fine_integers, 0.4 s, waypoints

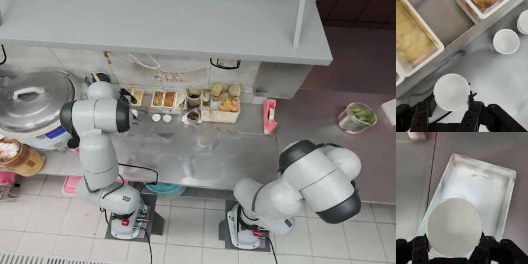R 234 -619 98, 42 0 -91, 1 -100 0, 65. L 554 410 60, 21 -18 -96, -64 -77 1, 51. Camera -151 -48 1221, 47 2 -88, 7 -100 2
23352,-61866,9769,-30654,-196,-6816,6471,55400,40989,6037,28334,-10168,3921,5118

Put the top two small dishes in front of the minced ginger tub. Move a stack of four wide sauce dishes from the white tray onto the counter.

23368,-61826,9763,-30650,-192,-6818,2426,56237,41070,3338,28242,-10357,4209,1063
